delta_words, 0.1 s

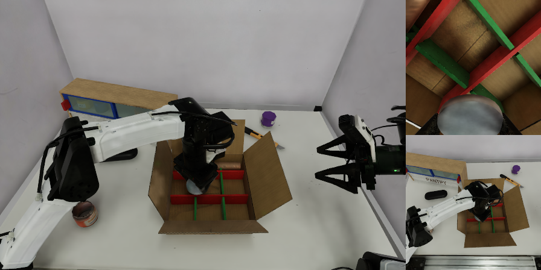R 269 404 365, -85 42 32, -37 -2 -93, 78. L -6 572 429, 4 100 2, 73 -2 -69, 60. Camera 678, 1 67 74, 100 -2 0

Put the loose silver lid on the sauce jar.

R tipaway 0 open 1 L right 5 up 53 away 14 tipaway 4 ccw 3 tipright 8 close 41
